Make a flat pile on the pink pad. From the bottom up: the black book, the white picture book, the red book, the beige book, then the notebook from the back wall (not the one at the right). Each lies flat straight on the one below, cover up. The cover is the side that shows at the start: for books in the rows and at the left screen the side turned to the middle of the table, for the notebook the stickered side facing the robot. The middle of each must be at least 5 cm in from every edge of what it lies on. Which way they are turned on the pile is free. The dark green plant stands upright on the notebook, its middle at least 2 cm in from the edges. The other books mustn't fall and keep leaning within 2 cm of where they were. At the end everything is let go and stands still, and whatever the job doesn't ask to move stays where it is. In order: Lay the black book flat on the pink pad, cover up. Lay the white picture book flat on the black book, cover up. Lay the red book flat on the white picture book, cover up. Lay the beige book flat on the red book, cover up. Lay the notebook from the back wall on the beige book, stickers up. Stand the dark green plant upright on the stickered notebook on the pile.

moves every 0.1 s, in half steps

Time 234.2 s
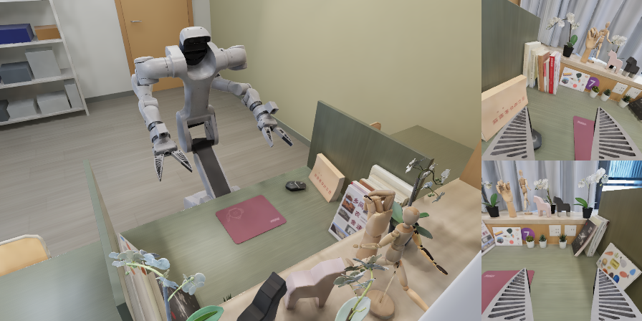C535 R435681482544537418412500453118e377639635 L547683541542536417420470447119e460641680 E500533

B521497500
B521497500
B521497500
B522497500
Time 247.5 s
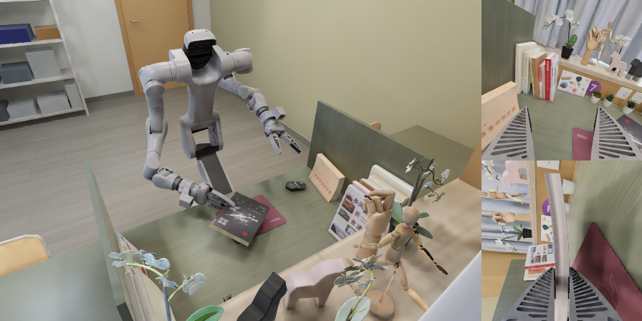C535 R491719478591518464482598503024e403676581 L554683526542536417420470447119e482637674 E500533

R523508546507496499490e477490522
R526510557507494499490
R535512571510492498490
R524508545505496498490 Le515496506
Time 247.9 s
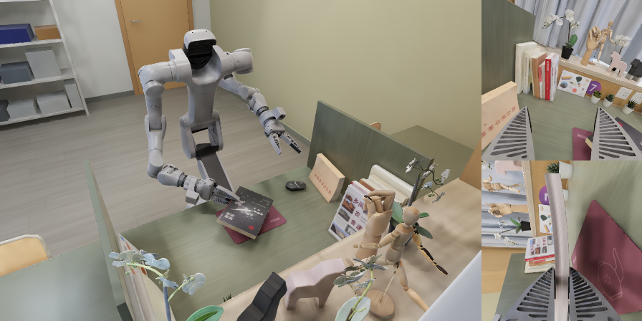C535 R496720488593518468483598507024e401674585 L555683526542536417420470447119e483637674 E500533

R525518547505496498490 Le517496507
R529526556508494498490
R522522544507496499490e489494512
R508526518e484500500
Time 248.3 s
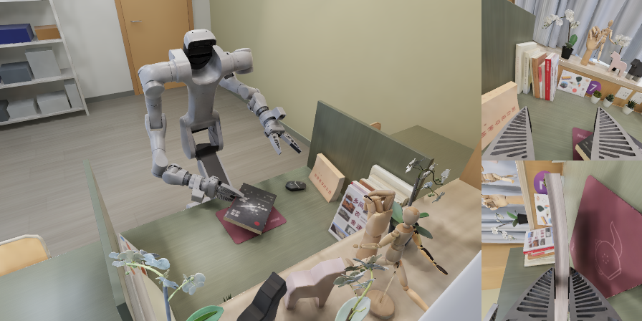C535 R501723495594518471484598510024e401673587 L554683526542536417420470447119e484637675 E500533

R500538504
R500546504
R503540504
R505526503500500500517 Le517496507
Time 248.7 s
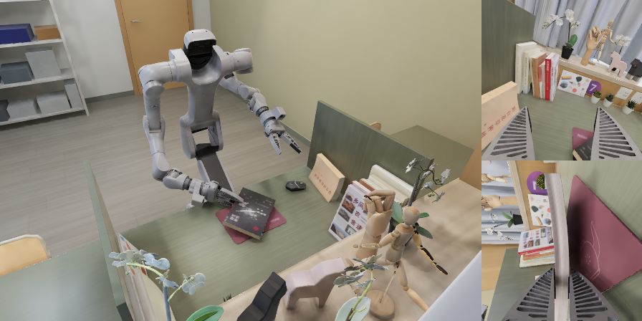C535 R500730496594518471484598510024e399674586 L555683526542536417420470447119e485637675 E500533

R505514503500498500517 Le519496508
R505500503500498500534
R503498504499498502521
R498492508499500502528
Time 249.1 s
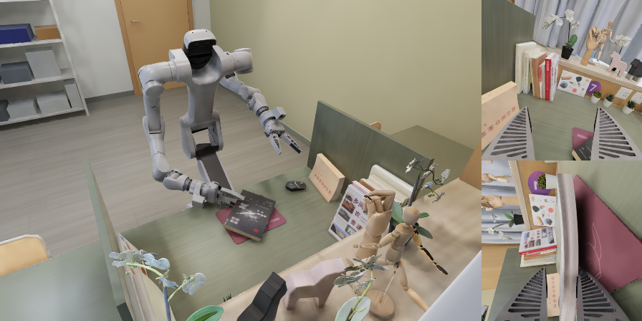C535 R501729495594517471485598509059e399674585 L554683526542536417420470447119e486636675 E500533

R494490511502500501519
R479500514504500502510
R466506516
R456510522 Le517496507
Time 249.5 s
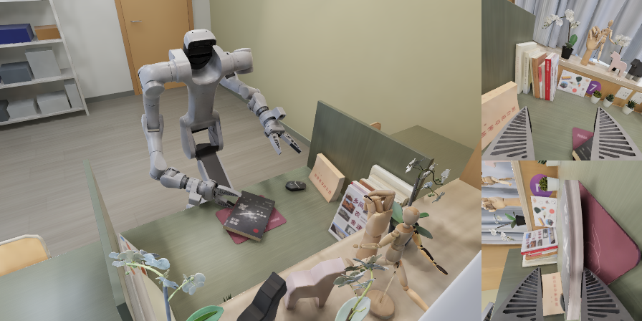C535 R496728496594517471485598510073e396673587 L555683526542536417420470447119e487636676 E500533

R454508523 Le519494508
R451508524
R451510524
R449504527
